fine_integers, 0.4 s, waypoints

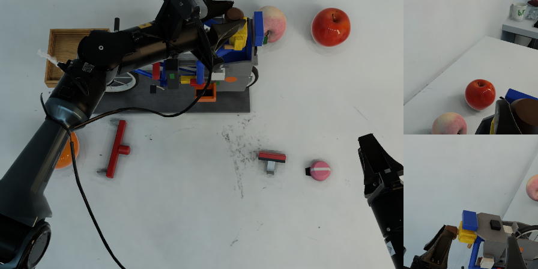R 331 -248 244, 96 24 -14, -7 -29 -95, 32. L 526 -44 281, 49 -83 -27, -86 -51 0, 30. Camera 96 -8 934, 34 1 -94, 2 -100 0
33093,-24768,24359,-16079,9346,-11526,3155,52604,-4373,28055,18401,-10370,13965,2965

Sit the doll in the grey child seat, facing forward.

33091,-24753,24359,-16084,9332,-11514,3078,52878,-4490,26327,18558,-10258,14070,1694
